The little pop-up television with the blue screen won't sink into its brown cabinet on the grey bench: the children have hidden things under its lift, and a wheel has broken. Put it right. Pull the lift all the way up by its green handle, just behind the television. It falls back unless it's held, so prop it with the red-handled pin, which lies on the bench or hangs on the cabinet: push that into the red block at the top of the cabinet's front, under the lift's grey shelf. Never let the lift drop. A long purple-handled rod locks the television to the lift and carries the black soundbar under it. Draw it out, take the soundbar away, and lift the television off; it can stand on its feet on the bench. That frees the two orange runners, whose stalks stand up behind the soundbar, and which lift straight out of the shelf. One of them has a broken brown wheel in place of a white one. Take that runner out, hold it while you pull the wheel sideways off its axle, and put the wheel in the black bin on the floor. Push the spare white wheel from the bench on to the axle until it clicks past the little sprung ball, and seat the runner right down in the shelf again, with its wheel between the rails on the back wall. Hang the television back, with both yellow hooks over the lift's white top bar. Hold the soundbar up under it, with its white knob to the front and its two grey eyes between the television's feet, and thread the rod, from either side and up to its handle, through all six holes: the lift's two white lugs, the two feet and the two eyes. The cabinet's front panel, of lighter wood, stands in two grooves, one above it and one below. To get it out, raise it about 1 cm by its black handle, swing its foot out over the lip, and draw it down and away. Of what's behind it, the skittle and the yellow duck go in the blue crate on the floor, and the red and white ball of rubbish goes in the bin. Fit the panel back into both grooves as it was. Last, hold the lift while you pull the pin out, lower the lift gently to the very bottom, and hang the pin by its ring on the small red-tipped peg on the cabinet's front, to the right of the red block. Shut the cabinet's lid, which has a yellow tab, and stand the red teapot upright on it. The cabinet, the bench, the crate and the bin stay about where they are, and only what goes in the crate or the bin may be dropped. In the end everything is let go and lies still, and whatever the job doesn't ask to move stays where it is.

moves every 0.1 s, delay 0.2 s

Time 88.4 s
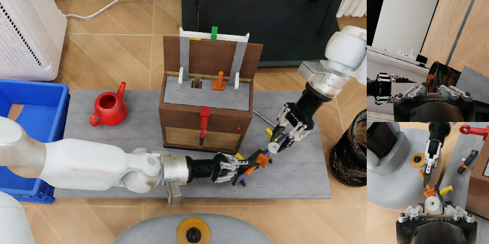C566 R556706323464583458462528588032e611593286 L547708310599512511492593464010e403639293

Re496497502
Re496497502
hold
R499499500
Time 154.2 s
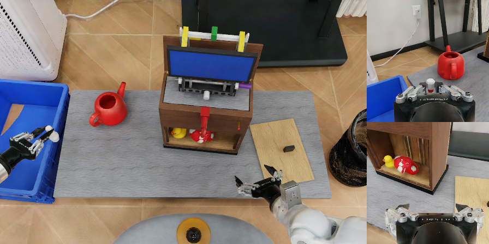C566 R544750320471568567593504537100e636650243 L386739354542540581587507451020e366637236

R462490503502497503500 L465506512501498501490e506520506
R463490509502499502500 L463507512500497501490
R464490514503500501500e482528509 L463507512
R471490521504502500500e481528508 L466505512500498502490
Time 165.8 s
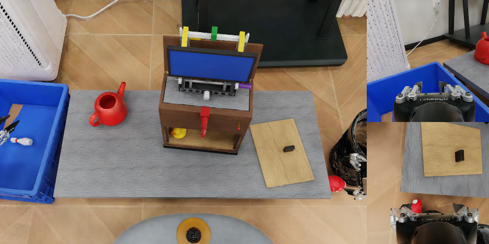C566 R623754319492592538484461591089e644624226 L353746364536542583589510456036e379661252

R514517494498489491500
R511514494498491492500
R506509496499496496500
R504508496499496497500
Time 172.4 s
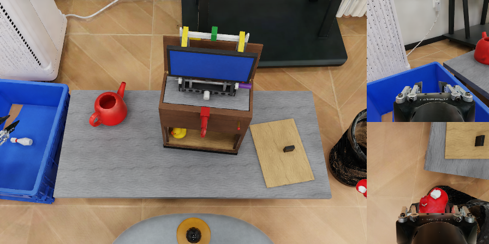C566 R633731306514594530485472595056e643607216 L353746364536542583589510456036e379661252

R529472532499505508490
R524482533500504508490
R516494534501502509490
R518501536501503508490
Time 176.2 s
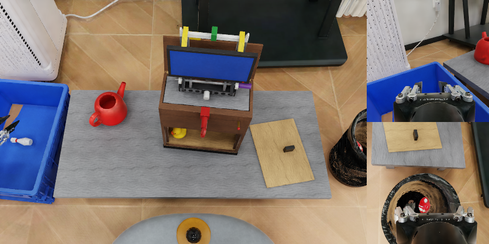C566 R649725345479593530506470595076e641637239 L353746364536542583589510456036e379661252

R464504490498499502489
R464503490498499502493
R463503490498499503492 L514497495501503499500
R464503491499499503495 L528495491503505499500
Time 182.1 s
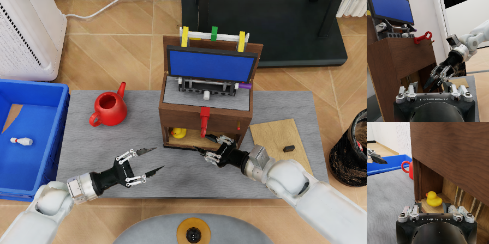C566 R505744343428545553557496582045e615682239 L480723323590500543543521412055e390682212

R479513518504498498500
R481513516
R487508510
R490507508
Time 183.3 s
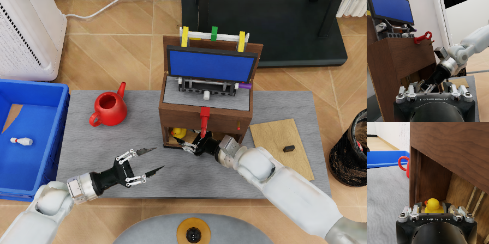C566 R490752355428545553555490583045e600690250 L480723323590500543542521412055e390682212

R496503503
R497502502
R498501501
R500501501501500500460
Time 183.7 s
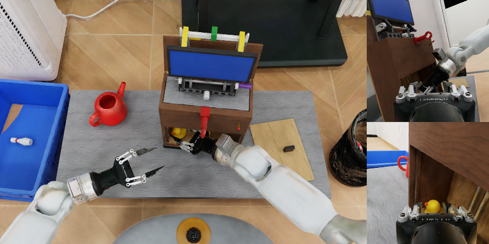C566 R488753356428545553555490583045e598691252 L480723323590500543542521412055e390682212

R500501501501500500460
R501501500500500499466
R500501500500500499479
R500501500500500500479
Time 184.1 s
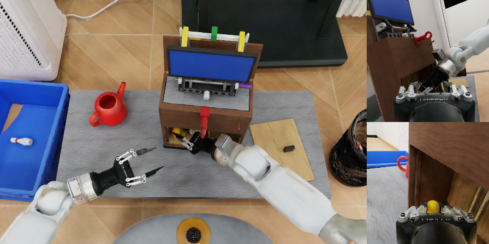C566 R488753356428545553555490583021e598691252 L480723323590500543542521412055e390682212

R500501500500500500479
hold
hold
R501494498
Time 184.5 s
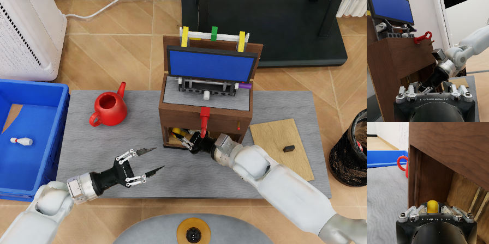C566 R488753356428545553555489583021e599691252 L480723323590500543542521412055e390682212

R503487497
R504484486
R504486476
R501489466
R501489464
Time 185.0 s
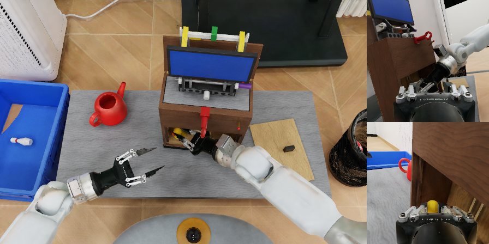C566 R489749351428545553555489583021e602690248 L480723323590500543542521412055e390682212

R501487464
R501485464
R500467470505498507490e516494474
R499450475509496513490e517492473
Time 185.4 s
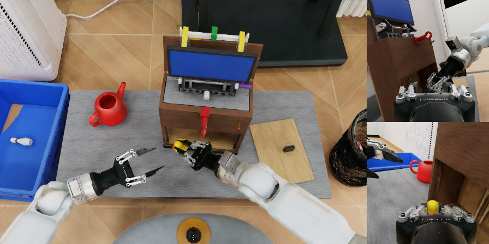C566 R490744337429545553555489583020e609688240 L480723323590500543542521412055e390682212

R503446480509496514490
R503445481509496514490
R502467489506498508490
R501490496
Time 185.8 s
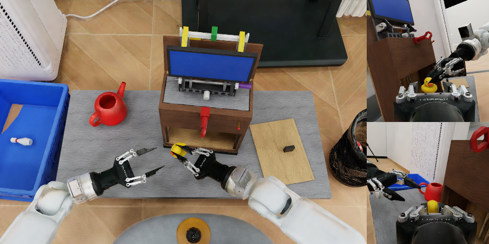C566 R489723328419523553552488585020e614685232 L480723323590500543542521412055e390682212

R500497500
R501497501
R501498501
R501498501
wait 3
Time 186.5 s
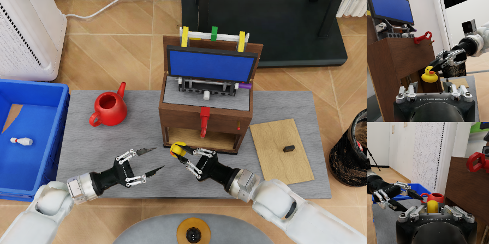C566 R489721327418521553552488585020e616684230 L480723323590500543542521412055e391683213

hold
L511500506500501499508
L520500510500501499508
L517499510500500500506
L513499509e515512502
L513498508e517514501
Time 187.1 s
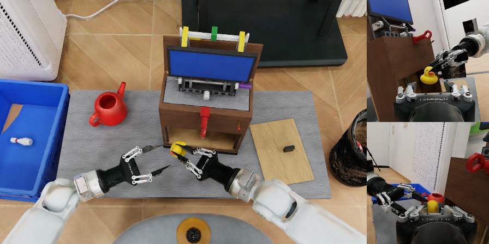C566 R489721328418521553552488585020e616684230 L485724325590499543542520411062e394686214

L512497508
L508499507
L506499506
L506500505
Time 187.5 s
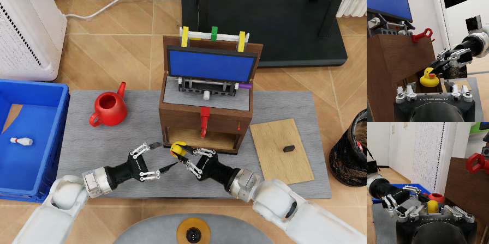C566 R489721328418521553552488585020e616684230 L490723328590499543542520411062e398689214

L506500504e510507502
L506500505e511508501
L505499505
L503501503
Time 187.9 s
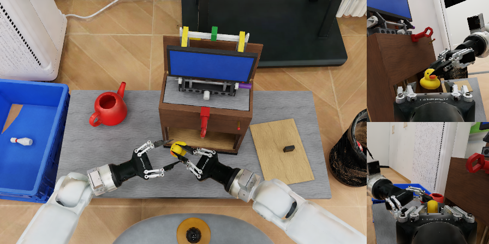C566 R489721328418521553552488585020e616684230 L493723329590499543542521412062e400691215

L501500503
L500500502500500500460
L500500502500500500460
L500500501500500500460e506504499
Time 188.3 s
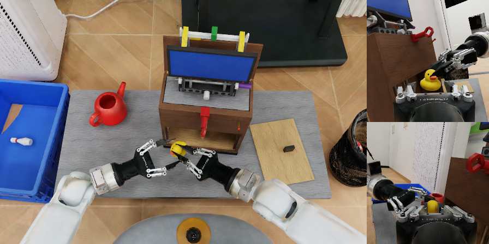C566 R489721328418521553552488585020e616684230 L494723330590499543542520412053e402692215

L499500501500500500460e506504499
L499500501500500499460
L499500500500500500460
hold
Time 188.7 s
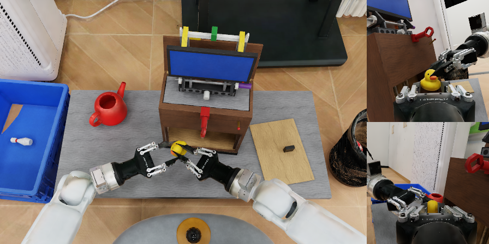C566 R489721328418521554552488584020e616684230 L494723330591499542542520411043e403693215

hold
hold
hold
R500500499499500500517
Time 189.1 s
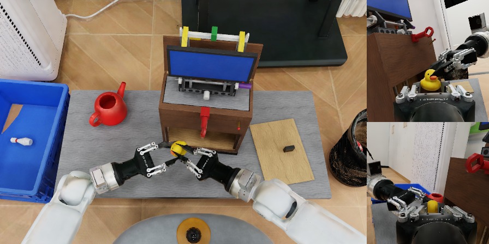C566 R489721328418521554552488584020e616684230 L494723330591499542542520411043e403693215

R500500499499500500517
R500500499500500500514
hold
R513498494
R525496487 Le507504498
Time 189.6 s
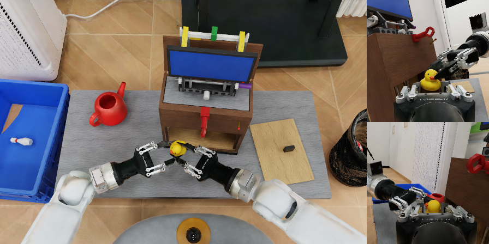C566 R489721327418521553552488585036e618682229 L493723330590499543542521412043e404693215

R532500489499502500500 L488501494e501500492
R532504494498505500500 L474501489
R529508499497506499500 L465505492499498501490
R524508501497506499500 L464507497498497502490
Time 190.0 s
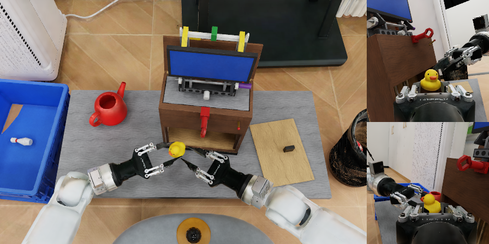C566 R500721323420521556555489583036e623677225 L489723328591499542542521411043e403692213

R522507504498506499500 L465508501497496503490
R521508504498506499500 L464509504497496504490e496496492
R522508504497506500500e503495489 L465509505497496503490e499498493
R522508504497506500500 L464509506497495503490
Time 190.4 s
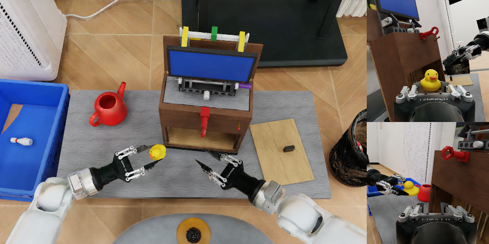C566 R510725324425525561561491579036e627672221 L475726328589504546545519413043e398689210

R523509505497506499500 L464510505497495503490
R523510505498506499500 L464509504497495503490
R523510505498507499505 L465509504497496503490
R523511504497507499505 L465509504497496503490
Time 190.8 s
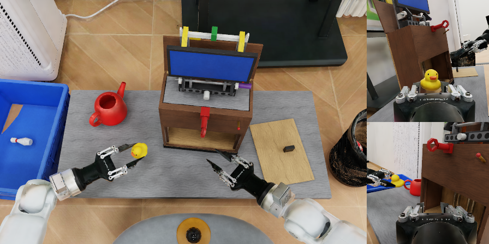C566 R518728325430528566567494574036e628670218 L461729331585509552550518415043e396687208

R523510504497506499500 L465509505497496504490e498498498
R523509504497506499500 L465509504497496504490e499499498
R523509505498506499500 L464509505497495503490
R523509504498506499500 L464510504497495503490
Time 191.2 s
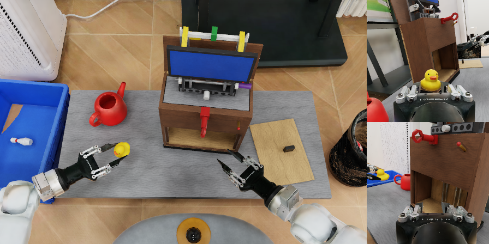C566 R527732326437531571574496567041e630667216 L447733333581515556554517418043e393684208

R524510505497506499500 L464509504497496503490
R523510504497506499500 L465509504496496503490
R523509505498507499500 L464508506497495503490
R523509504498506499500 L464507506498495503490
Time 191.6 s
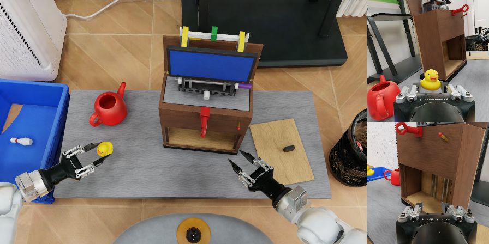C566 R536736328443535575579497561041e631665214 L433737335577522560558515420043e391682208

R523509504497506499500 L464507505497496503490
R524510505497506498500e500498492 L464507506497496503490
R523510504497506499505e499500492 L464506506497495503490e500501506
R523509505498507499505 L465507505497495503490e500501506
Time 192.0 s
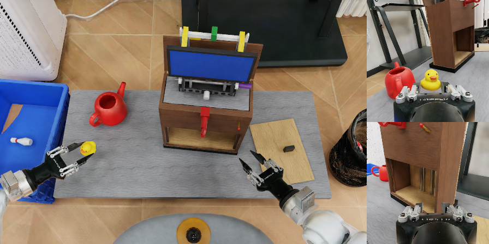C566 R545739329450539578584498555041e632663213 L419740337572527564563515424043e389680210

R523509505498507499500 L465507506498496503490
R523509504497506499500 L465508506497496503490
R524510504497506499500 L464508506497495503490
R524509505498506499500 L465508505497496503490
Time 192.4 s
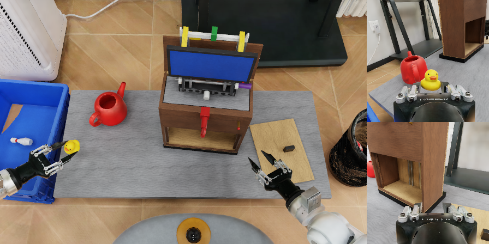C566 R554743330458542580588499547045e632663211 L405743339566533567567515427043e387680213

R523510504498506499500 L465508504497496503490
R524509504497506499500 L465508505497496503490
R524509504497507499500 L466509504497496503490
R524509505498507499500 L466508505497496503490
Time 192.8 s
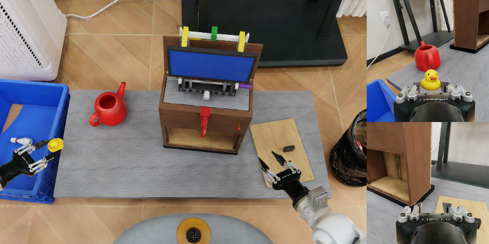C566 R563747331465545582592500540045e632662210 L391747341560538570571515431043e386678218

R523510504498506499500 L466508505497496503490
R523509504497506499500 L465508506497495503490
R523509504497506499500 L465508505497495503490
R523509505498506499500e497504495 L466508504497496503490
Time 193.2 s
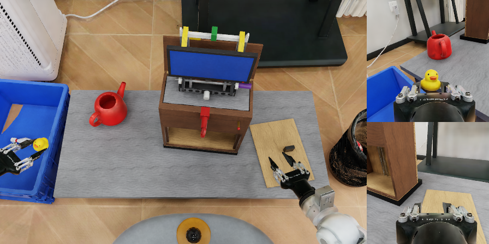C566 R572751333473549583595500531045e632662210 L377750344554544572574515435043e384677224

R515506503499504499500e497504495 L480505503498498501490
R512505502499504500500 L482504503499498501490
R513505503498504500500 L481505503498498502490
R515506503498504499500 L480505503498497501490
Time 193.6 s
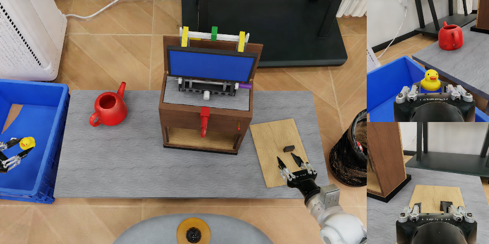C566 R578753334478551583597500526045e632662209 L366753345549548573576516437043e384675231

R509502503 L489502502
R507502503500502500500 L491503501499499500490
R508502503500503500500 L491504501499499501490
R508502503 L491502503
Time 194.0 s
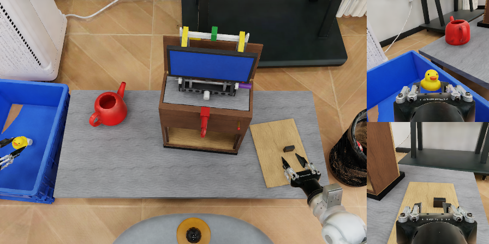C566 R582755334481553583597499522045e632662209 L360754346547550573578516439042e383674237

R506501503499502500500 L493503501499499500490
R505501502 L495502502
R505500503500502500500 L496503501499499500490
R505500503 L495502502e500498507
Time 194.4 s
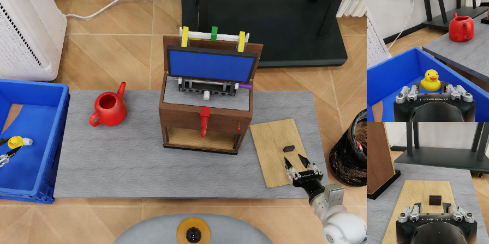C566 R585756334484554583598499520045e632663209 L356755346545551574579517441042e384672241

R505501503 L495503501499499501490
R503500503 L498501501e501499504
R502499502 L502501499
R500498502 L502500500e501499505
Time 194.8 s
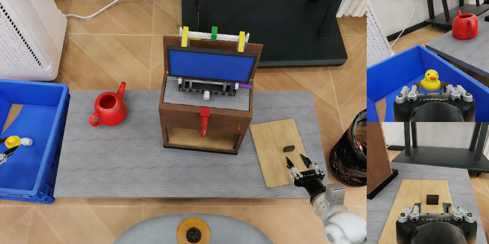C566 R587757334485554583598499519045e632663209 L353756347543552574579517442042e384671244

R500499502 L503501500e501498506
L503501500e501499506
Le501499506
Le501498506
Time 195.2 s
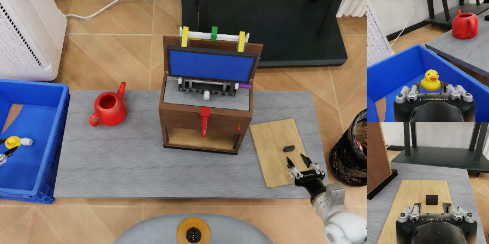C566 R587757335485554583598499519045e632663209 L353756347543552574579517442042e384672243

Le500498506
Le500498506
Le500498506
Le500498506
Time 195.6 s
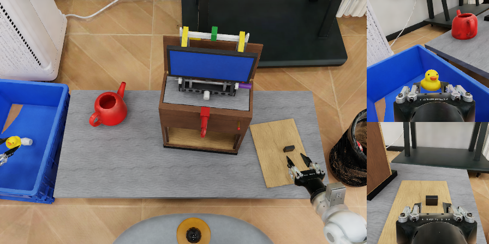C566 R587757335485554583598499518045e631663209 L354756347543552574579517442042e384672243

R499504507 L500499500500500500518e500498506
R498507512 L499499500500500500518e500498506
R497508513500501500500 L499499500500500500516e500497506
R498507511 L499499501500500500506e500497506
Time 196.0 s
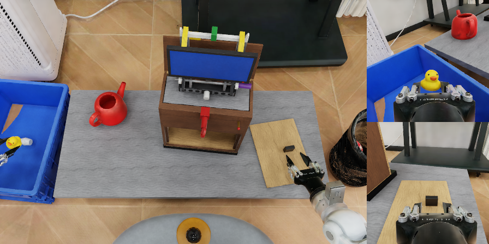C566 R586758337485554583598500518045e630665210 L354756347543552574579517441054e384672243

R498504508 Le500498506
R499503506
R498504505
R498505506
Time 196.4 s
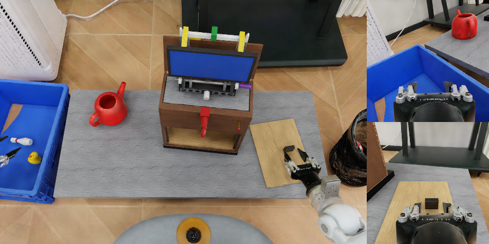C566 R586760341486554583599500517045e628669212 L354756347543552574579517442059e384672243

R498505506
R499503505
R499502502 L500500499
hold
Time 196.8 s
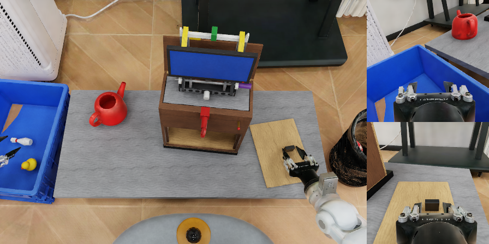C566 R585762343486554583599500517045e627671213 L354756347543552574579517442059e384672244

R499501500500499500460
R499501500500499500460
R500501500500500499465
R500501500500500499468
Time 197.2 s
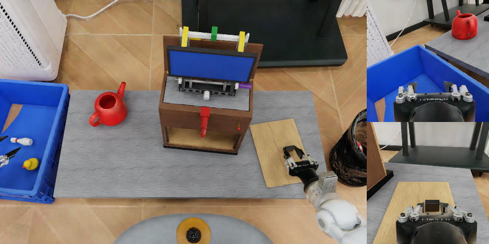C566 R585762344485554583598500518032e627672213 L354756347543552574579517441059e384672244

R500501500500500500468
R500501499499500500468
hold
R500487497500499499490 L512494499499501500500
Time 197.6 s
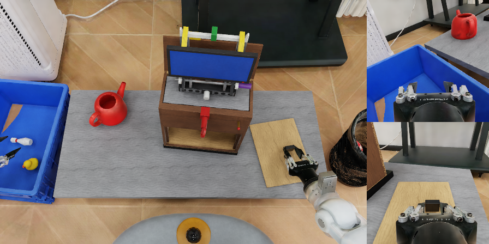C566 R585762344485554583598500518032e627671213 L354756347543552574579517441059e383672241

R500473495 L525488498
R497471487503492495490 L534485496499503500495
R494476479506486490490 L536485496498504500495
R495486471505484489490 L534484497498503501494
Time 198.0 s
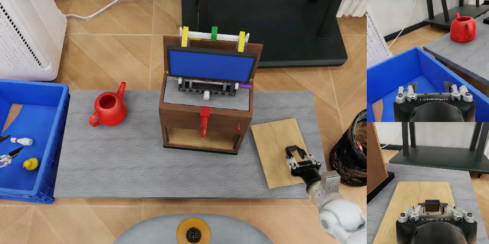C566 R585754341484553583597495522032e631665212 L361752346544553572579515441058e382673230

R493488469504484489490 L533483497499503501500
R493487470504484489490 L534484496499503500495
R491487471505484489490 L533484497499502500500
R489488471506484489490 L533484498499502500494
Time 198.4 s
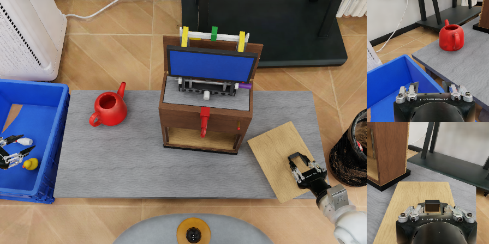C566 R583749330473551582587477543032e637651212 L373746344545556570578513439052e379671218

R486488471505484489490 L533484498498503500500
R482488472505485489490 L532484498498502500495
R478487474507485489490e505480502 L532483498499502500500
R473489474507485490490e503486501 L533484496499502500495
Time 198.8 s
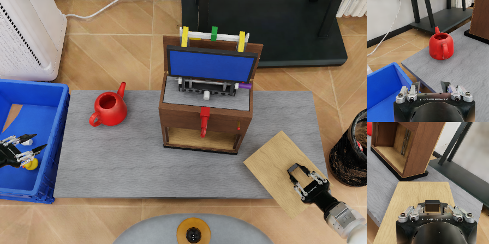C566 R579744320464550579570458558032e641640213 L386740344547558567577511437046e378668211

R472489476507486491490 L532483497499502500500
R469488479508487491490 L532483498499502500494
R467489481508487491490 L532483498499502500500
R464490487509487493490 L532484497499502500494
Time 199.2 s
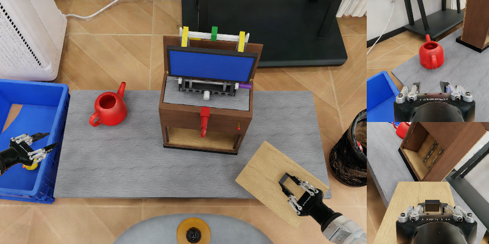C566 R568740310456548576549442565032e642636214 L398734342548559565575510435041e377665207

R464490493511488493490 L532484498499502500500
R463491500512490494490 L532484498498502500495
R462491505512491496490 L532483498
R463492512512492498490 L531482498499502500495
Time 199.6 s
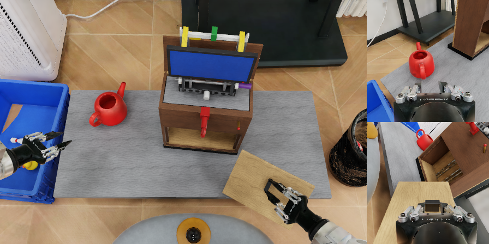C566 R554737307448543574528427562032e641641212 L411728341550561562574507433036e377664205

R465494516513493498490 L532483497
R466495518513494498490 L531483498499502500500
R466495518513494499490 L532484497498502500500
R467495519513493499490 L532483499
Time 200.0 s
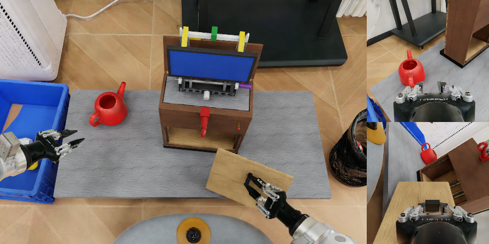C566 R539736311441532574518416551032e635655209 L423722339551563559573506431032e377664205

R467495518513493498490 L533482499500502500500
R467495518513493498490e479534504 L533482499499503499500
R466495518513493499490e477534506 L532483499e493492512
R468495519513494499490 L532482500499502500500e491489513
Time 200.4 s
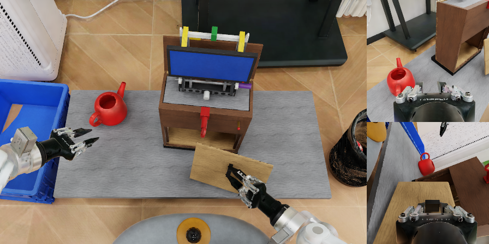C566 R525735317434521572510407536032e628669211 L436716338552564556571503430032e376663207

R469495519512494498490 L532485497498502501500
R481496512507496499490 L520489500
R484496512507497500490 L518490499500502500500e492488509
R482498512508496499490 L518490499e490484512
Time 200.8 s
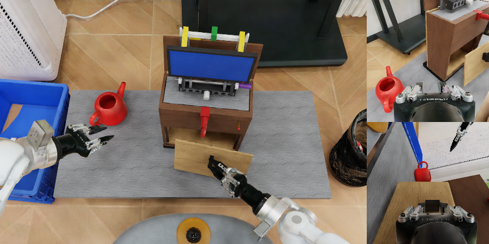C566 R514734324429512569505403523032e620679215 L446710337553565554570502428032e374661211

R480497512508496499490 L518490499
R490496509505498500490 L512494499
R496499509 L510494500500501499500e492486509
R499501509502500500490 L510494501e490481512
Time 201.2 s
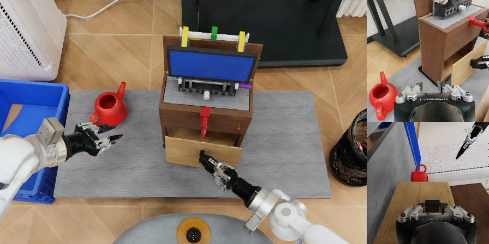C566 R508734327426508566502401513032e616684219 L452707336553566553569502428032e372657214

R500500509 L508496500
R500500508 L509496500499501501500
R499500507 L508496500e494487510
R499499507502499501490 L508494501e492482509
